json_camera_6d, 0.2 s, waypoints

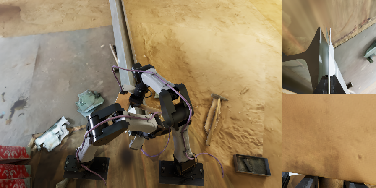R -43 54 929, -35 64 68, 26 -63 73, 25. L -33 195 922, -43 14 89, -87 -35 -36, 2. Camera 1023, 0 -53 -85
{"right": {"position": [-0.043, 0.054, 0.929], "rotation": [-0.898, -0.436, -0.054, 0.261, -0.628, 0.733], "gripper": 0.025}, "left": {"position": [-0.033, 0.195, 0.922], "rotation": [-0.258, 0.928, -0.269, -0.866, -0.345, -0.361], "gripper": 0.002}}

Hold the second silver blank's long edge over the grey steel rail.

{"right": {"position": [-0.043, 0.049, 0.916], "rotation": [-0.886, -0.458, -0.076, 0.258, -0.622, 0.740], "gripper": 0.000}, "left": {"position": [-0.033, 0.195, 0.922], "rotation": [-0.256, 0.929, -0.267, -0.867, -0.343, -0.361], "gripper": 0.000}}
